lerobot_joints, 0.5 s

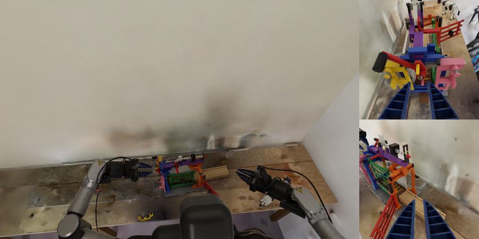R joints 66 -76 -58 -129 16 -36 4, 329 -280 270, 67 67 -32, 70 -71 0, 12. L joints -47 83 -37 -84 -33 -69 -4, 412 196 224, 12 -88 -47, -99 -10 -6, 27. Camera -65 41 1203, 65 -4 -76, -9 -100 -3
{"right_j1.pos": 66.5, "right_j2.pos": -76.0, "right_j3.pos": -58.0, "right_j4.pos": -128.9, "right_j5.pos": 15.5, "right_j6.pos": -36.3, "right_j7.pos": 4.4, "right_grip.pos": 12, "left_j1.pos": -46.6, "left_j2.pos": 82.9, "left_j3.pos": -37.1, "left_j4.pos": -84.4, "left_j5.pos": -32.8, "left_j6.pos": -69.3, "left_j7.pos": -3.6, "left_grip.pos": 26}

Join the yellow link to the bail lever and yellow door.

{"right_j1.pos": 66.5, "right_j2.pos": -76.0, "right_j3.pos": -58.0, "right_j4.pos": -128.9, "right_j5.pos": 15.5, "right_j6.pos": -36.3, "right_j7.pos": 4.4, "right_grip.pos": 11, "left_j1.pos": -15.4, "left_j2.pos": 83.9, "left_j3.pos": -24.3, "left_j4.pos": -95.3, "left_j5.pos": -7.2, "left_j6.pos": -53.6, "left_j7.pos": 13.9, "left_grip.pos": 29}
